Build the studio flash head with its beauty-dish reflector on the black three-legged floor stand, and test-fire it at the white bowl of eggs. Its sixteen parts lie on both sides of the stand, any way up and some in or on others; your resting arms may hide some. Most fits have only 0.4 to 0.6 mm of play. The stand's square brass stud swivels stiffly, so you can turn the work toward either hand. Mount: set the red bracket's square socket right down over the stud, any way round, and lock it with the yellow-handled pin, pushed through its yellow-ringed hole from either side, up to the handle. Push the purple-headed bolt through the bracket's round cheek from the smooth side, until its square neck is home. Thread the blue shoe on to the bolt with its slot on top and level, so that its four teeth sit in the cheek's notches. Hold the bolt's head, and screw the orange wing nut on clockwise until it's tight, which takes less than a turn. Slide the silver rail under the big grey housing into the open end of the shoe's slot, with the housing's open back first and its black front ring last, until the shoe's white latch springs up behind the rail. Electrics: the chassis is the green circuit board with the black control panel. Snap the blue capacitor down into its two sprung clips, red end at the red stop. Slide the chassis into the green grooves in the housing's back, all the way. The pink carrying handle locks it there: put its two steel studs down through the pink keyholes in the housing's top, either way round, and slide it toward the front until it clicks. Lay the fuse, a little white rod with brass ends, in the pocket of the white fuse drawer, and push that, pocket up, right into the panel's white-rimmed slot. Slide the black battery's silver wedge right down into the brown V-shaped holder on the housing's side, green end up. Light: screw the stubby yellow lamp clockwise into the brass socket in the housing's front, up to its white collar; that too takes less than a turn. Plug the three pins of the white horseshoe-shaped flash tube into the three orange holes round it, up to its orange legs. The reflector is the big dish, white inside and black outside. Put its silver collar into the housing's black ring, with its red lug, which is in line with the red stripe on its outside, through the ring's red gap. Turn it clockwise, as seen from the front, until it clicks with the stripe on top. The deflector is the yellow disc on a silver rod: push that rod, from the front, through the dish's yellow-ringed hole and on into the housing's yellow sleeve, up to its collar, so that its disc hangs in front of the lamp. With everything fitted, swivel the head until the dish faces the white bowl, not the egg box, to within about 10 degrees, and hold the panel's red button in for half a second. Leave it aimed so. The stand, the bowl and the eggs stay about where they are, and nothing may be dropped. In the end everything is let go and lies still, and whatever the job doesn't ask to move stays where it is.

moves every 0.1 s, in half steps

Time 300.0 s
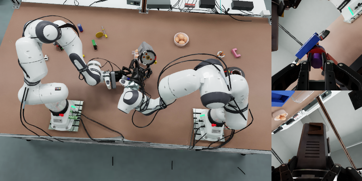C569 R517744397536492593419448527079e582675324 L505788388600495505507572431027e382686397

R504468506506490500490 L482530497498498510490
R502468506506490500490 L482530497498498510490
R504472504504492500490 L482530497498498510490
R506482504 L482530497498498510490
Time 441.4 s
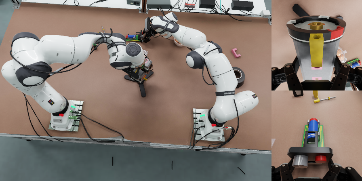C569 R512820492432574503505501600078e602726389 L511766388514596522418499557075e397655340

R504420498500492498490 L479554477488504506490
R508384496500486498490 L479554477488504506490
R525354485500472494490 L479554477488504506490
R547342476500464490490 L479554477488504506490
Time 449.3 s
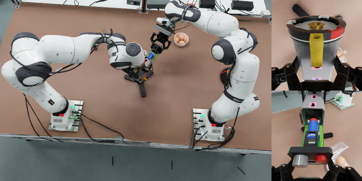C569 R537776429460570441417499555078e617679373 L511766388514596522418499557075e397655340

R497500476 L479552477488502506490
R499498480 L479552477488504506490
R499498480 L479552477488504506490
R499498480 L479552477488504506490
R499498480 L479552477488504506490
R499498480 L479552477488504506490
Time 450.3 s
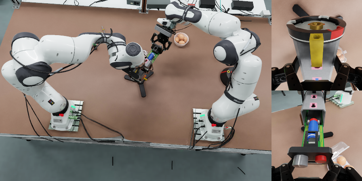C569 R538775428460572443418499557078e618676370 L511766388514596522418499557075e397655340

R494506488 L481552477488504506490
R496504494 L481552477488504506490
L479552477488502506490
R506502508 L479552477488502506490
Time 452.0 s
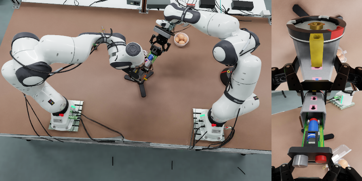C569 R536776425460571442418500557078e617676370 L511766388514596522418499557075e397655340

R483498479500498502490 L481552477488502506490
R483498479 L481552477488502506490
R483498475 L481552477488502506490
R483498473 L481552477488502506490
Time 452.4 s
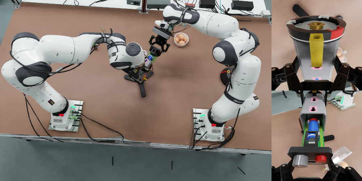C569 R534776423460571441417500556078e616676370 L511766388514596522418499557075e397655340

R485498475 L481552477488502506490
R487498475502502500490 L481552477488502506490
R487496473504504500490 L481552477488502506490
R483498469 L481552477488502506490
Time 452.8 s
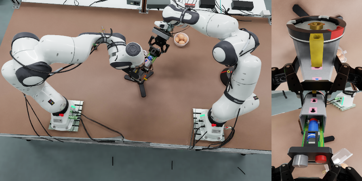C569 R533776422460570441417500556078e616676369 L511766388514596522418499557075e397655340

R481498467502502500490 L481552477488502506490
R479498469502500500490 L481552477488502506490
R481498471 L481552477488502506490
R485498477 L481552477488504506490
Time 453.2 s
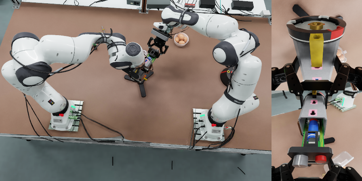C569 R532776420460570441417500556078e616675368 L511766388514596522418499557075e397655340

R483498471 L481552477488504506490
R481496467 L481552477488504506490
R478496461502504500490 L481552477488504506490
R476496457 L481552477488504506490
R472498453 L481552477488504506490
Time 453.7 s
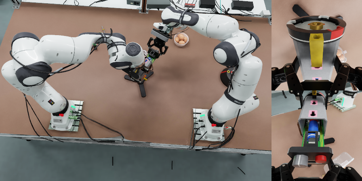C569 R531776418460570441417499556078e616674367 L511766388514596522418499557075e397655340

R470498453 L481552477488502506490
R474498459502500498490 L481552477488502506490
R474498461 L481552477488502506490
R472498457 L481552477488502506490
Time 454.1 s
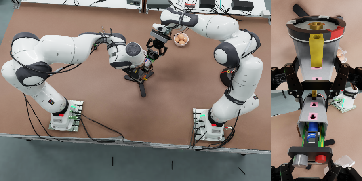C569 R530776417460570442417499556078e616673366 L511766388514596522418499557075e397655340

R470498453 L481552477488502506490
R468498447502502498490 L481552477488502506490
R466498445 L481552477488502506490
R464498443 L481552477488502506490
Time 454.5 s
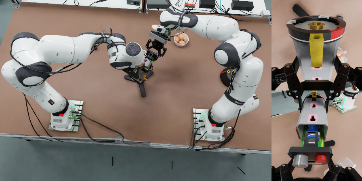C569 R528776414460571442417499556078e616673365 L511766388514596522418499557075e397655340

R466498447 L481552477488504506490
R468500451500500498490 L481552477488504506490
R470500453 L481552477488504506490
R470500455 L481552477490504506490
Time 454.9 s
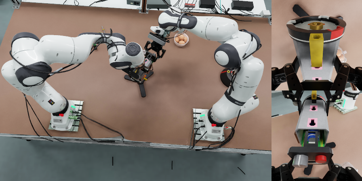C569 R526776412460571442417499556078e615672364 L511766388514596522418499557075e397655340

R470498453 L481552477490504506490
R470498451500504500490 L481552477490504506490
R468498449 L481552477490504506490
R470500451 L481552477490504506490
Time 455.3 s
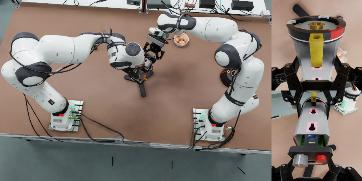C569 R524776408460570441417499556078e615671363 L511766388514596522418499557075e397655340

R474500457502502498490 L481552477490504508490
R476500461 L481552477490504508490
R476500461 L481552477490504508490
R479500465 L481552477490504508490
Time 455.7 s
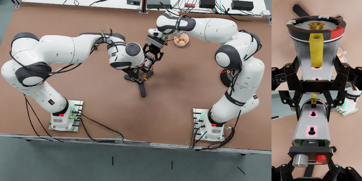C569 R523776406460570441417499556078e614671362 L511766388514596522418499557075e397655340

R481500469 L481552477490504508490
R483500473 L481552477490504508490
R485500475 L481552477490504508490
R485500475 L481552477490504508490
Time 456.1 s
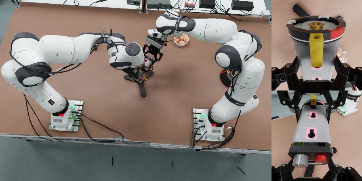C569 R521776404460570441417499556078e614670362 L511766388514596522418499557075e397655340

R487500479 L481552477490504508490
R494500488 L481552477490504508490
R498500494 L483552479490504506490
R498500494 L483552479490504506490
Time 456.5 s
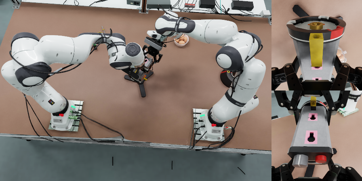C569 R521776403460571442417499556078e614669360 L511766388514596522418499557075e397655340

R494496488 L483552479490504506490
R489494484 L483552479490504506490
R485492481496502500490 L483552479490504506490
R481490477 L483552479490504506490
R481490477 L483552479488502506490
R479488473494500502490 L483552481488502506490
R475488467492500502490 L483552481488502506490
R475488467492500502490 L483552481488502506490
R475488467492500502490 L483552481488502506490
R475488467492498502490 L483552481488502506490
R477488467492498502490 L483552481488502506490
R477488467492498502490 L483552481488502506490
R477488469492498502490 L483552481488502506490
R477488469492498502490 L483552481488502506490
R477488469492498502490 L483552481488502506490
R477488469492498502490 L483552481488502506490
R483492477494500502490 L483552481488502506490
R487494485496500500490 L483552481488502506490
R494498490498500500490 L483552481488502506490
R500500498500500500490 L483552483488502506490
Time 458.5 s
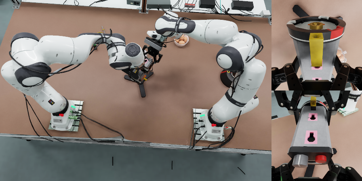C569 R520776403460571443418499557078e614669360 L511766387514596522418499557075e396655340

R500500498500500500514 L483552481488502506490
R500500498500500500511 L483552481488502506490
R500500498500500500511 L483552483488502506490
R500500500500500500508 L483552481488502506490
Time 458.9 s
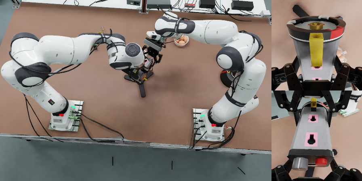C569 R520776401460571442417499556088e614669360 L511766387514596522418499557075e396655340

R504500508 L483552481488502506490
R506500512 L483552481488502506490
R508500512 L483552481488502506490
R508500512 L483552481488502506490
R506500512 L483552481488502506490
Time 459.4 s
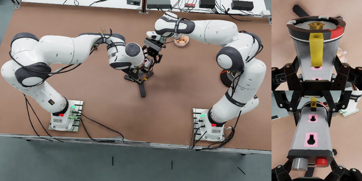C569 R520776402460571442417499556088e614669360 L511766387514596522418499557075e396655340

R506498508 L483552481488502506490
R502498504 L483552481488502506490
L483552481488502506490
L483552481488502506490
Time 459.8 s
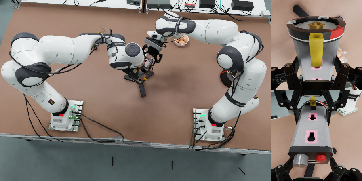C569 R521776403459571443418499557088e615669360 L511766387514596522418499557075e396655340

R506488508 L483552481488502506490
R513476517 L483552481488502506490
R521462527 L483552481488502506490
R525452535 L483552481488502506490
R532442545 L483552481488502506490
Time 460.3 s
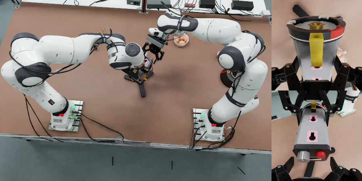C569 R523771406458571443418498558088e616668359 L511766387514596522418499557075e396655340

R536438551498500496500 L483552481488502506490
R542448550493508482460 L483552481488502506490
R548460546489516470460 L483552481488502506490
R560474546486522461460 L483552481488502506490
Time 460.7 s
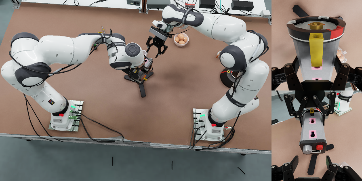C569 R529763413459572443423505563063e618667359 L511766387514596522418499557075e396655340

R570484545484526457464 L483552481488502506490
R582492547486526459480 L483552481488502506490
R590498548486524461487 L483552481488502506490
R580500541489518466500 L483552481488502506490
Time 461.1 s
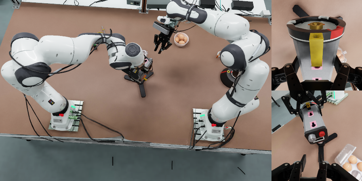C569 R540761418465575444435524572035e620667360 L511766387514596522418499557075e396655340

R582504539491518468500 L483552481488502506490
R584508539491518470500 L483552481488502506490
R590510540491518470500 L483552481488502506490
R596510540491516470500 L483552481488502506490
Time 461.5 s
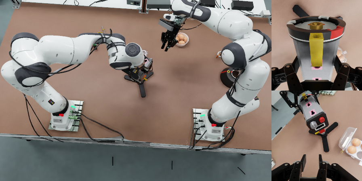C569 R552761423468576444448535578035e622668361 L511766387514596522418499557075e396655340

R598512542493516470500 L483552481488502506490
R598512542493516470500 L483552481488502506490
R571512533495512476500 L483552481488502506490
R571514531495510478500 L483552481488502506490
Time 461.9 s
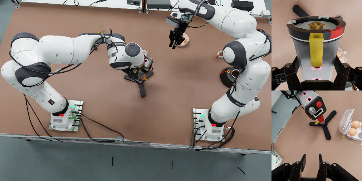C569 R565762428472578444460543581035e624668362 L511766387514596522418499557075e396655340

R577516533493512476500 L483552481488502506490
R590518536493514474500 L483552481488502506490
R573516533493510480500 L483552481488502506490
R575518535495510480500 L483552481488502506490
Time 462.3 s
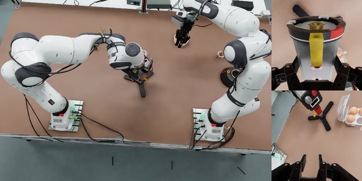C569 R576763431474579445470548583035e626668362 L511766387514596522418499557075e396655340

R578522537495510478500 L483552481488502506490
R588526538493512474500 L483552481488502506490
R569522533493508480500 L483552481488502506490
R573524535493508480500 L483552481488502506490
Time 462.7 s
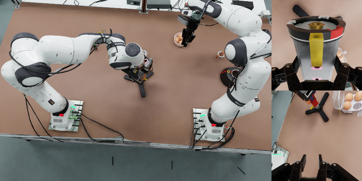C569 R587764434477581446480551584035e628668363 L511766387514596522418499557075e396655340

R578526539493510478500 L483552481488502506490
R590530542493512476500 L483552481488502506490
R572526537493508480500 L483552481488502506490
R576526537493508480500 L483552481488502506490
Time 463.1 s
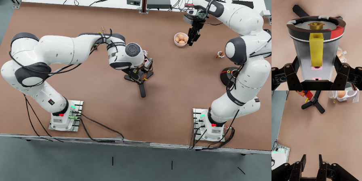C569 R598766438479581446490553584035e630670365 L511766387514596522418499557075e396655340

R580528537493510478500 L483552481488502506490
R590530540495512476500 L483552481488502506490
R571526533495508480500 L483552481488502506490
R575526535495510480500 L483552481488502506490
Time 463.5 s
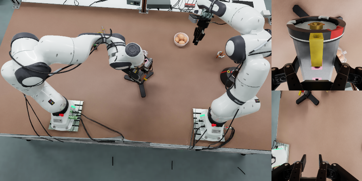C569 R609769441482582447501554584035e632671368 L511766387514596522418499557075e396655340

R581528535493510478500 L483552481488502506490
R592530538493512476500 L483552481488502506490
R573526533493508480500 L483552481488502506490
R577530535493508480500 L483552481488502506490
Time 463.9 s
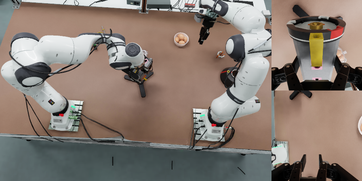C569 R619771444484583447511555583035e634673370 L511766387514596522418499557075e396655340

R581530535495510480500 L483552481488502506490
R592532538495512476500 L483552481488502506490
R575528533495510480500 L485552481488502506490
R577530533495510480500 L483552481488502506490
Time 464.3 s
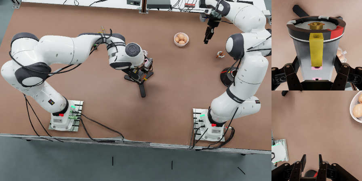C569 R630774447486584448521554581035e636675373 L511766387514596522418499557075e396655340

R581532535495510478500 L483552481488502506490
R594534536495512476500 L483552481488502506490
R575530533495508480500 L483552481488502506490
R579532533495510480500 L483552481488502506490
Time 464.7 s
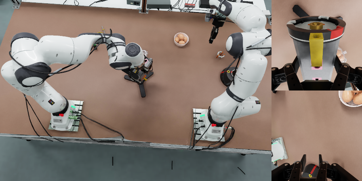C569 R641776450489585448531553579035e638678376 L511766387514596522418499557075e396655340

R583534533495512478500 L483552481488502506490
R593538534495514476500 L483552481488502506490
R577532531495510480500 L483552481488502506490
R579536533495510478500 L483552481488502506490
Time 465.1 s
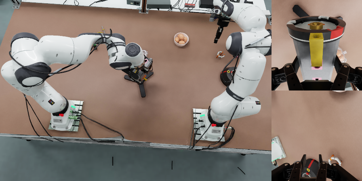C569 R652779453491585449541550576035e640682379 L511766387514596522418499557075e396655340

R583536533495512476500 L483552481488502506490
R593540534495514474500 L483552481488502506490
R577534531495510478500 L483552481488502506490
R581538531495512478500 L483552481488502506490
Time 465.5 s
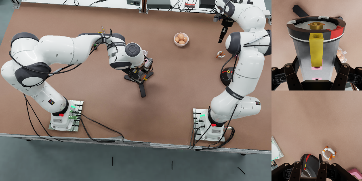C569 R663783456494586449551547572035e642686382 L511766387514596522418499557075e396655340

R585538531497514476500 L483552481488502506490
R595542532497516474500 L483552481488502506490
R577536527497510478500 L483552481488502506490
R581540529497512476500 L483552481488502506490
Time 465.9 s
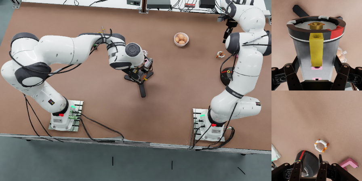C569 R674786458496586449561542567035e645691385 L511766387514596522418499557075e396655340

R585544531497514474500 L485552481488502506490
R595548532499518470500 L483552481488502506490
R577542529499512476500 L483552481488502506490
R579546527499514474500 L485552481488502506490
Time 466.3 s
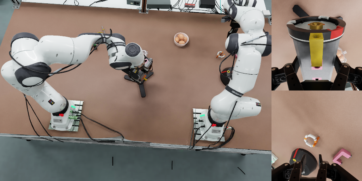C569 R684790460499587450571536560035e648696388 L511766387514596522418499557075e396655340

R583548527499518470500 L485552481488502506490
R583548527501518470500 L483552481488502506490
R589556524501522466500 L483552481488502506490
R589560522503524464500 L485552481488502506490
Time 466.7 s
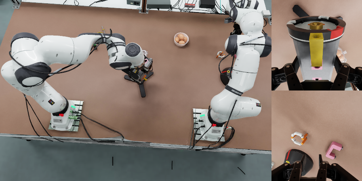C569 R695795462503587451582526551035e651702390 L511766387514596522418499557075e396655340

R571550519501520468500 L485552481488502506490
R561550514501518470500 L485552481488502506490
R553546512501518470500 L485552481488502506490
R540536510501514474500 L485552481488502506490
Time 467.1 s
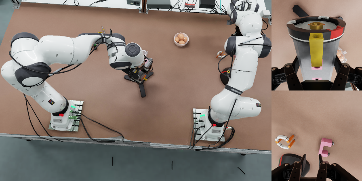C569 R703800463507588452590515540035e653706391 L511766387514596522418499557075e396655340

R534536507501512474500 L483552481488502506490
R530536503501514474500 L485552481488502506490
R524532501499508478500 L485552481488502506490
R520532493497506480500 L485552481488502506490
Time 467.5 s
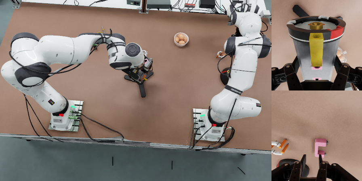C569 R706803463509588454595507532035e653707392 L511766387514596522418499557075e396655340

R514532491495502484500 L485552481488502506490
R512532490495502484500 L485552481488502506490
R512532488495498486500 L485552481488502506490
R512532488496496488500 L485552481488502506490
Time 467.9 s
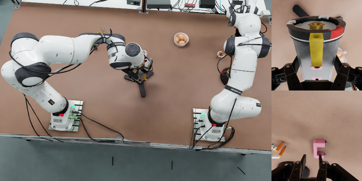C569 R707806462511588454596504529035e652707392 L511766387514596522418499557075e396655340

R511532486496496490500 L485552481488502506490
R510526488496496490500 L485552481488502506490
R508520490496496490500 L485552481488502506490
R506514492494494490500 L485552481488502506490
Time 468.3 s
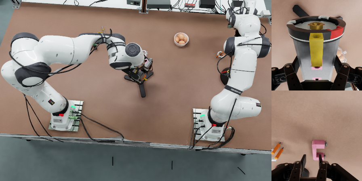C569 R708808461511588454596503528035e652707392 L511766387514596522418499557075e396655340

R504512494494494492500 L485552481488502506490
R504510494494494492500 L483552481488502506490
R506510494494494492500 L485552481488502506490
R506510496496494492500 L485552481488502506490
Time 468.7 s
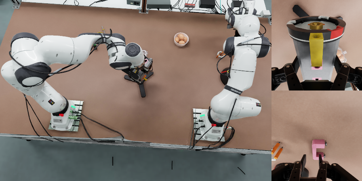C569 R708808461513587453596502530035e652707392 L511766387514596522418499557075e396655340

R504510498498496494500 L485552481488502506490
R504508500 L485552481488502506490
R504504500 L485552481488502506490
L485552481488502506490
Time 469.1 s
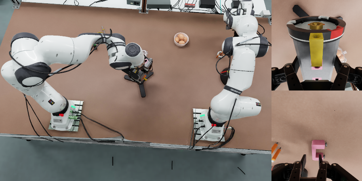C569 R708810461516586452595500531035e650708392 L511766387514596522418499557075e396655340

L485552481488502506490
L485552481488502506490
L485552481488502506490
L485552481488502506490
L485552481488502506490
R500514494 L485552481488502506490
R503528486 L485552481488502506490
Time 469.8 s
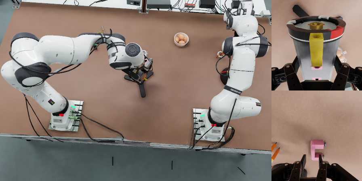C569 R709810461516587453595499531035e650708392 L511766387514596522418499557075e396655340

R501528486 L485552481488502506490
R503532482 L485552481488502506490
R501530482 L485552481488502506490
R501530484 L485552481488502506490
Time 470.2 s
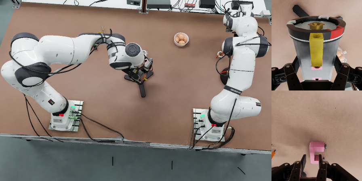C569 R710815458516587453595499531035e650708392 L511766387514596522418499557075e396655340

R500522488 L485552481488502506490
R498518490 L485552481488502506490
R498516492 L485552481488502506490
R498518492 L485552481488502506490
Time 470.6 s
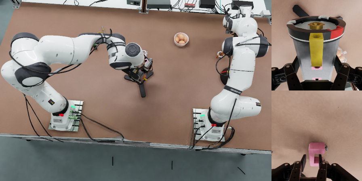C569 R710817457516587453595499531035e650708392 L511766387514596522418499557075e396655340

R498520490 L485552481488502506490
R498520490 L485552481488502506490
R498518492 L485552481488502506490
R496512496 L485552481488502506490
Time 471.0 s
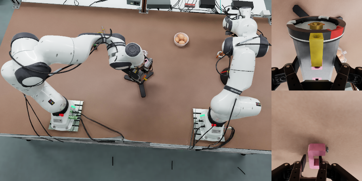C569 R711820455516587453595499531035e650708392 L511766387514596522418499557075e396655340

R496508498 L485552481488502506490
R496504500 L485552481488502506490
R496504500 L485552481488502506490
R496504500 L485552481488502506490
R496504500 L485552481488502506490
R496504500 L485552481488502506490
R496504500 L485552481488502506490
R496502502 L485552481488502506490
L485552481488502506490
